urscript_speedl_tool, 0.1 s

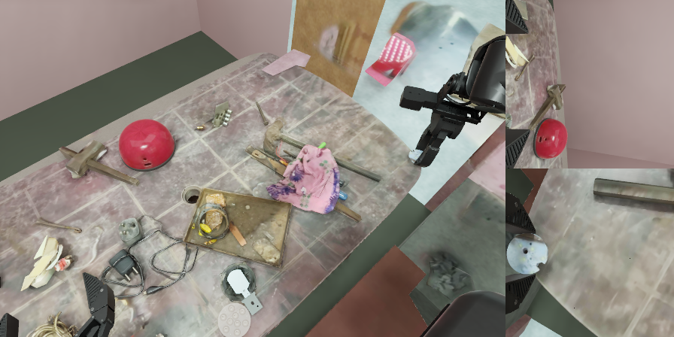R 468 712 529, 0 100 0, 35 0 94, 51. L -316 516 127, -50 27 83, 86 -1 52, 108. Camera 752, 0 83 56, 100 0 0

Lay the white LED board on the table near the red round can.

speedl(in_tool([0.006, 0.001, -0.020, 0.00, 0.00, 0.00]), a=5) # right
rq_move(189) # right
speedl(in_tool([0.000, 0.000, 0.000, 0.00, 0.00, 0.00]), a=5) # left
rq_move(0) # left
